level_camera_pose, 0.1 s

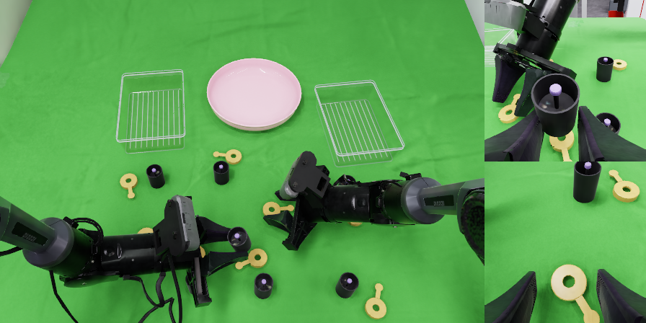R 60 663 368, -70 64 33, 42 0 91, 50. L -6 595 265, 92 30 24, 23 8 -97, 27. Camera 688, 0 82 57, 100 0 0
R515666342430564533542500591050 L498649316592530524523508403027

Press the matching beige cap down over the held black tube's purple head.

R514670342431565532542500591050 L498650316592530523522508403013
